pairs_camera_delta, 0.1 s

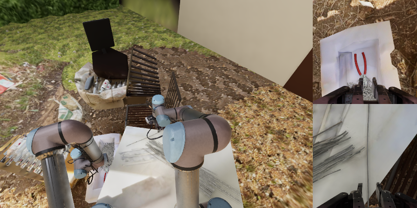R 12 190 1122, 1 71 71, -46 -63 63, 30. L -511 544 1246, 12 67 73, -99 7 11, 21. Camera 974, -1 -71 -71

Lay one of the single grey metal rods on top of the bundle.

R: position x=+0 y=+10 z=+8 rotation rx=-0.1 ry=+0.0 rz=-0.1 grip=+1 | L: position x=-7 y=-27 z=-35 rotation rx=-0.1 ry=+0.0 rz=+0.0 grip=+41
